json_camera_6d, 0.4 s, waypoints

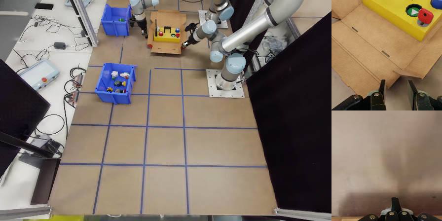R -160 -614 1421, 17 47 87, 5 -88 46, 0. L 145 -497 1306, -40 3 91, 78 -51 36, 33. Camera 1020, 3 -46 -89
{"right": {"position": [-0.160, -0.614, 1.421], "rotation": [-0.985, 0.034, 0.171, 0.050, -0.885, 0.464], "gripper": 0.000}, "left": {"position": [0.145, -0.497, 1.306], "rotation": [-0.474, -0.861, -0.186, 0.782, -0.508, 0.360], "gripper": 0.033}}

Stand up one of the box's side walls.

{"right": {"position": [-0.143, -0.616, 1.413], "rotation": [-0.984, 0.037, 0.173, 0.049, -0.884, 0.465], "gripper": 0.000}, "left": {"position": [0.138, -0.476, 1.300], "rotation": [-0.399, -0.898, -0.186, 0.830, -0.440, 0.342], "gripper": 0.066}}
